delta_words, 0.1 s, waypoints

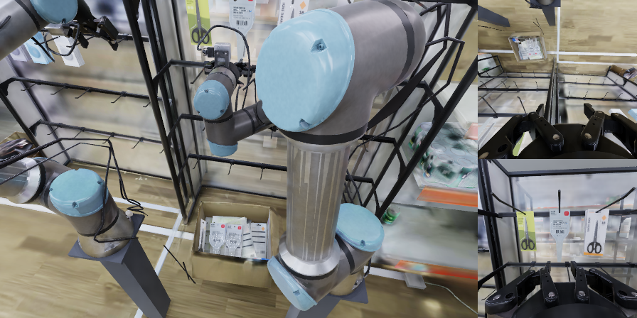R -19 364 804, 14 15 98, 99 0 -15, 49. L -403 308 786, 6 88 47, -99 -1 14, 87. Camera 1453, 0 70 71, 100 0 0

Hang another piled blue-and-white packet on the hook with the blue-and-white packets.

R left 9 down 83 near 74 tipnear 13 cw 1 tipleft 1 close 1
